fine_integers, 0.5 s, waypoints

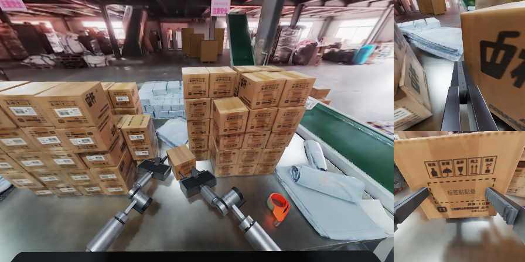R 621 55 135, 81 47 -35, 47 -88 -10, 76. L 726 193 128, 92 -24 -31, -28 -96 -7, 0. Base. Head 0 36. Camera 141 -1 754, 81 0 -58, 0 -100 0
62117,5500,13471,-22752,-4897,-15342,7610,72569,19280,12758,24199,-4030,17784,0,0,0,0,1,6272

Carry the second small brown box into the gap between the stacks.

62837,6070,11376,-22754,-4909,-15348,7645,73253,19655,10571,24159,-4029,17790,0,-10,4,3,1,6271
